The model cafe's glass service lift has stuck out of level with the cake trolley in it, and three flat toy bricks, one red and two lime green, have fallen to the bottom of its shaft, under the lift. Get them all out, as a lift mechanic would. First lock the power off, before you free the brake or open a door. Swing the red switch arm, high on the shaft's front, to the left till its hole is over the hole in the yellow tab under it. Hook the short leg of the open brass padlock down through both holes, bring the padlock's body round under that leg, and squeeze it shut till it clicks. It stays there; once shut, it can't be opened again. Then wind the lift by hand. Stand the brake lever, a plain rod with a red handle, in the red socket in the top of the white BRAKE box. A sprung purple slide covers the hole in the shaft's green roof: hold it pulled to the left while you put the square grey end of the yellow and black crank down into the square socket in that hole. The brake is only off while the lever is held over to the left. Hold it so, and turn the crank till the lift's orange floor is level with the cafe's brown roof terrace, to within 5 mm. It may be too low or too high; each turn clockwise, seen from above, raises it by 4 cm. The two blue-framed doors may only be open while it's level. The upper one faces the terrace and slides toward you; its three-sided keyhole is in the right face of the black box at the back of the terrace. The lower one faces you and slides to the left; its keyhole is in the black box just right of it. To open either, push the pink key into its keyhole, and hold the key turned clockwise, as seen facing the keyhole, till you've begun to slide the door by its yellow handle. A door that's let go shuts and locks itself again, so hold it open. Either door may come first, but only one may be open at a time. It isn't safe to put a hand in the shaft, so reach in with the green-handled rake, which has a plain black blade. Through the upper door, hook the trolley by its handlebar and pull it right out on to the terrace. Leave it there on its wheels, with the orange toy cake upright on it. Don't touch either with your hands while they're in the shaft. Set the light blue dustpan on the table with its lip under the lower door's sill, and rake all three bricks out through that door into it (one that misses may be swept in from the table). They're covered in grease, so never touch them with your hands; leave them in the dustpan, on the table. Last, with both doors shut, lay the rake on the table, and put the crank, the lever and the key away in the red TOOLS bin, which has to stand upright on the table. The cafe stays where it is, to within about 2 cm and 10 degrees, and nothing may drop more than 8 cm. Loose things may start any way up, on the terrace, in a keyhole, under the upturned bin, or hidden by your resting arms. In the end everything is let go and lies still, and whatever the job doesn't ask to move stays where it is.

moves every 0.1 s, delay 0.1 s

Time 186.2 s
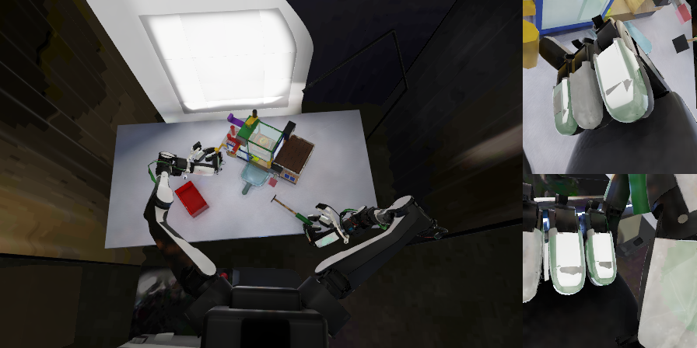C570 R546784299480587545558474577019 L451778380537549579583522448017

R455484487501507501490 L490501506501497503490
R455484488502506502490 L489501506502497503490
R452481492503506504490 L489501506501496503490
R451481496502507504490 L490501506501496503490
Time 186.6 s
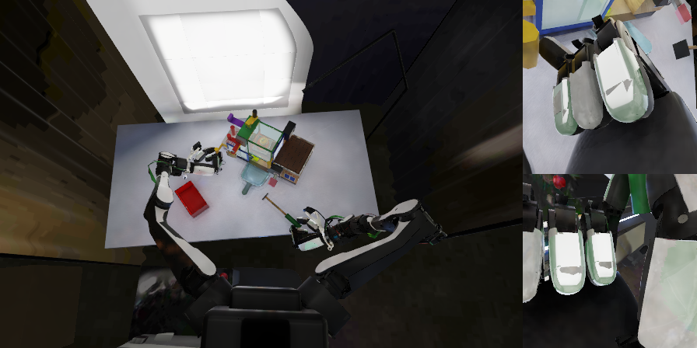C570 R533781298490587549566469568019 L451778381537549579583522448017

R452481497502506505490 L490500506501497503490
R450480497501507505490 L490501506501497503490
R448480496500509504490 L489501506501496503490
R457481495501504505490 L490501505501496503490
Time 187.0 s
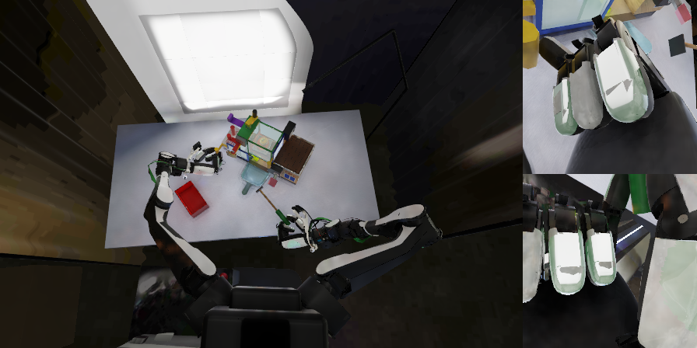C570 R522778301502586551576465556019 L451778381537549579582522448017

R456482495500504506490 L490501505501497503490
R456485498498509504490 L489501506501497503490
R452486502498512504490 L489501506501497503490
R447485502498512506490 L490501505501496503490
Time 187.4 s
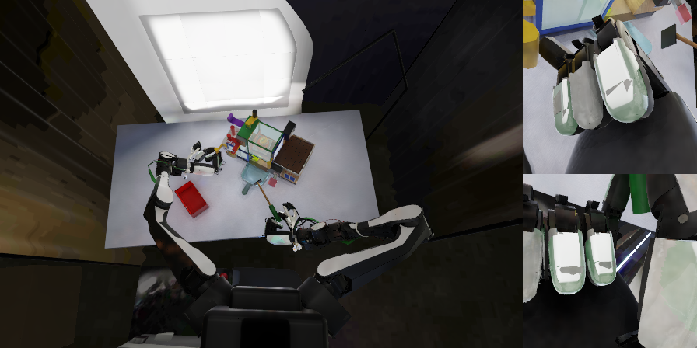C570 R514776304514587548584464541019 L451778381537549579582522448017

R444483503500512508490 L489501505501496503490
R443483502501511509490 L489501506501497503490
R444487498501510508490 L489500506502497503490
R445489498502510507490 L490501506502497503490
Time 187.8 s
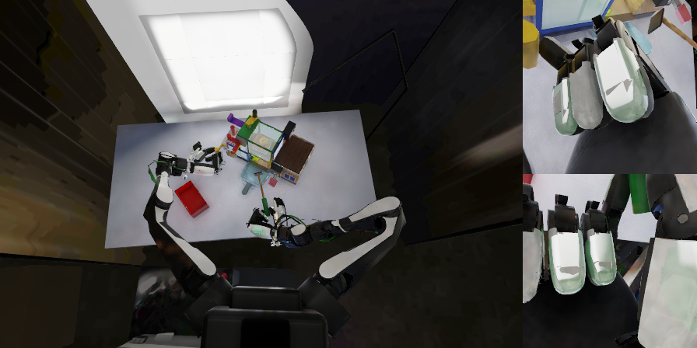C570 R503774310524588541593467517019 L451778381537549579583522448017

R447493494502511507490 L490501506501496503490
R447496491503511507490 L490501506501496503490
R448498489502511506490 L490501506501497503490
R450499489501511507490 L489501506501497503490
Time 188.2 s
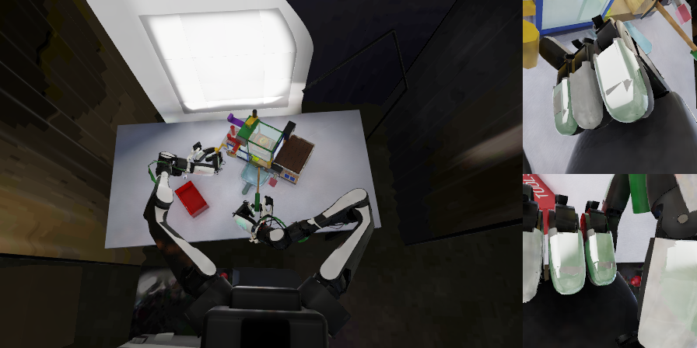C570 R493775315532587537595470490019 L451778380537549579583522448017

R451497492501512507490 L489501506501496503490
R455497495502511507490 L490501505501496503490
R464495493502505506490 L490501505501497503490
R468494494501504505490 L489501506501497503490
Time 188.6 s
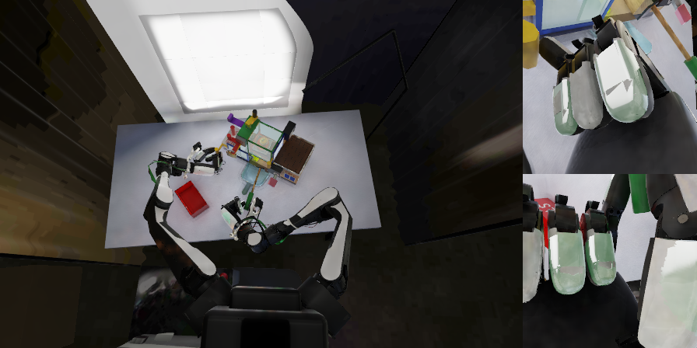C570 R483776317535589530591475468019 L451778380537549579583522448017

R471495496500506505490 L489501506501497503490
R473494500501506505490 L490501506501496503490
R477493497502501504490 L490501505501496503490
R483494498501498503490 L489501505501497504490
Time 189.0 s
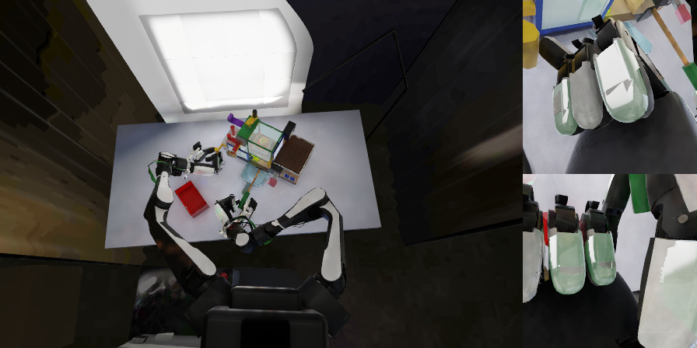C570 R478777318535590526587478456019 L451778380537549579583522448017

R488496500501498503490 L489501506501497503490
R491495504501499503490 L489501506501496503490
R492495505 L489501506501496503490
R492495505501498502490 L490501505501497503490
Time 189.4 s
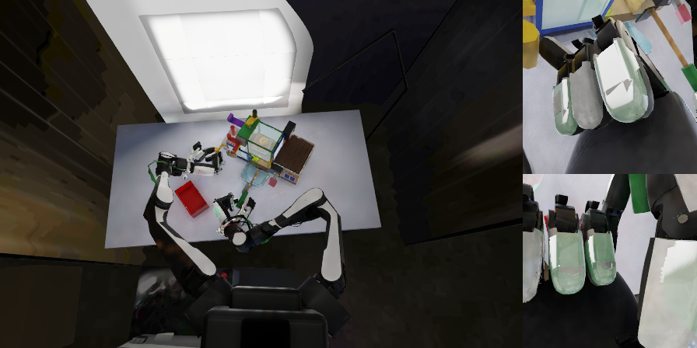C570 R476777320535590525586480454019 L451778380537549579583522448017

R492495503 L489501506501497503490
R492495501501498502490 L489501506501496503490
R492495499501497502490 L490501505501496503490
R492496498501497501490 L490501505501497503490
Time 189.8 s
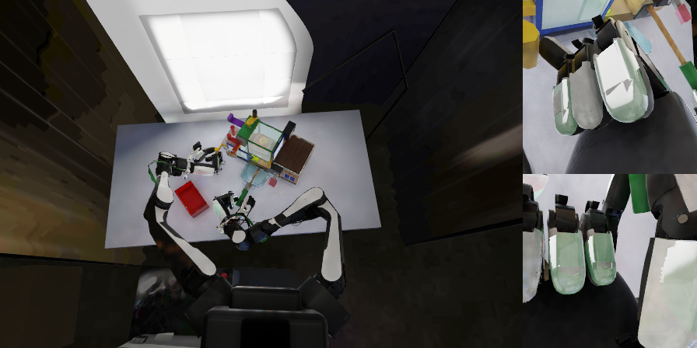C570 R476776321534591525586480453019 L451778380537549579583522448017

R492496498501496501490 L489501506501497503490
R492495498501496501490 L489501506501497503490
R491495497501496502490 L490501506501497503490
R491496497501496502490 L490501505501496503490
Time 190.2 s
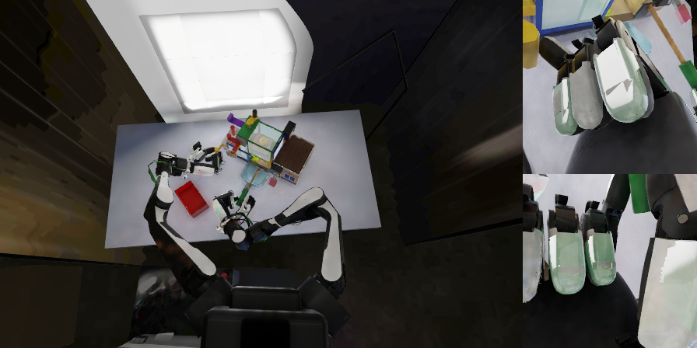C570 R476776321535590525586480453019 L451778381537549579583522448017

R492496497501496501490 L489501506501496503490
R492496497501497501490 L489501505501497504490
R492496497501497501490 L489501506501497503490
R492496496501496502490 L489501506501496503490
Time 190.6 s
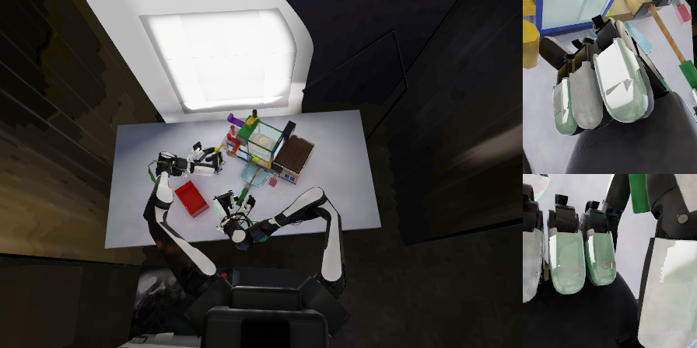C570 R476776322535590525586480452019 L451778380537549579583522448017

R491496496501496502490 L489501506501496503490
R492496496500496501490 L490501505501497503490
R492497496500496501490 L489501505501497503490
R491496496501496502490 L489501506501497503490
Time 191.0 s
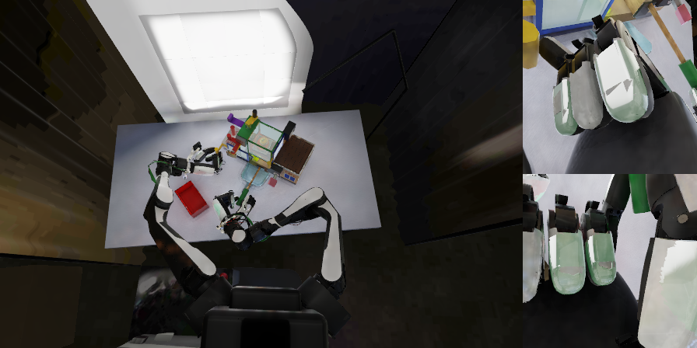C570 R477776322535590525585480452019 L451778380537549579583522448017

R491495497501496502490 L489501506501497503490
R491496496501496501490 L490501505501496503490
R491496496501496501490 L490501506501496503490
R491496496501496502490 L490501506501497503490
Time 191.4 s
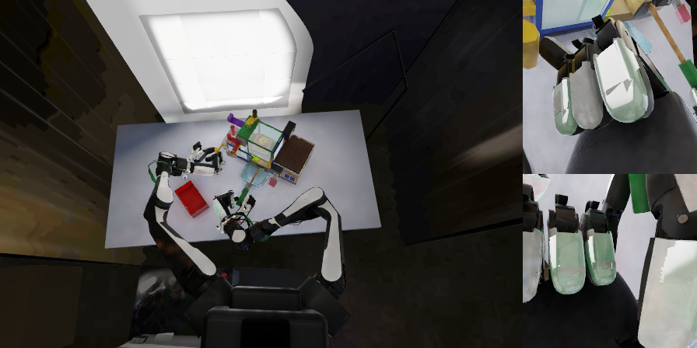C570 R476776322535590525586480452019 L451778380537549579583522448017

R492496496501496502490 L489501506501497504490
R492496496500496501490 L489501505501496503490
R492497496500496501490 L490501505501496503490
R491496496501496502490 L489501506501497503490
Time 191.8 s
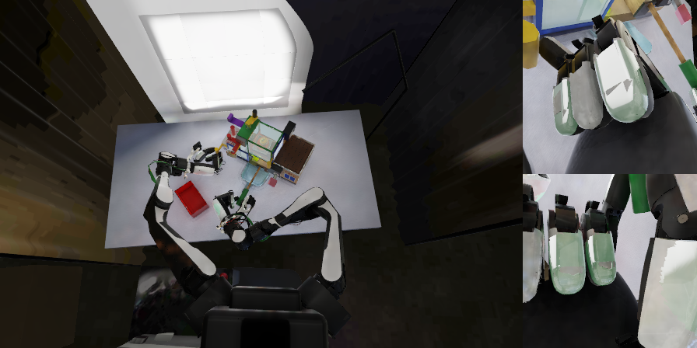C570 R477776322535590525586480452019 L451778380537549579583522448017

R491495497501496502490 L489500506502497503490
R491496496501496501490 L489501506502497503490
R492497496501496501490 L490501505501497503490
R491496496501496502490 L490501506501496503490
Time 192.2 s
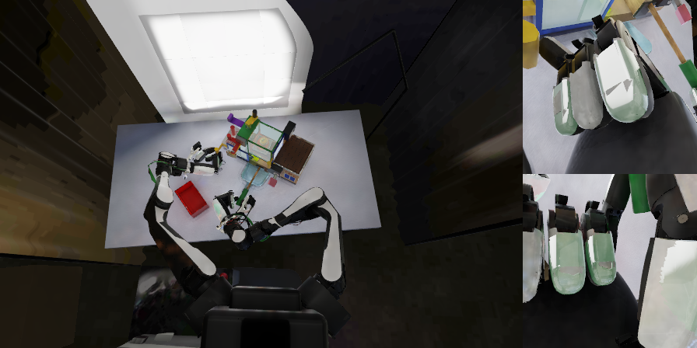C570 R476776322535590525586480452019 L451778381537549579583522448017

R492496496500496502490 L490500506501496503490
R495496503501496503490 L490501505501497503490
R497496510502496504490 L489501505501497503490
R502495518503496503490 L489501506501497503490
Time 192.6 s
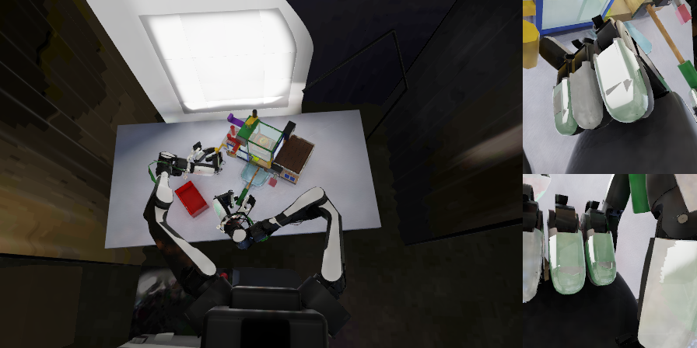C570 R476776323533591525586482453019 L451778380537549579583522448017

R506496521502497501490 L489501506501497503490
R508496522 L489501506501497503490
R507495523502497501490 L490501505501496503490
R507494524502497501490 L490501505501496503490
